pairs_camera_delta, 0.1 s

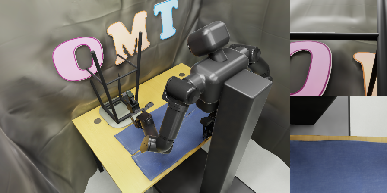R 407 272 1442, -26 86 44, -59 -50 63, 10. L -124 -27 1365, -48 -88 -3, -39 18 90, 70. Camera 1208, -7 -75 -66

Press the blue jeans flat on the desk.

R: position x=-1 y=-1 z=-1 rotation rx=+0.0 ry=-0.1 rz=+0.2 grip=-10 | L: position x=+0 y=+0 z=+0 rotation rx=+0.1 ry=+0.0 rz=+0.0
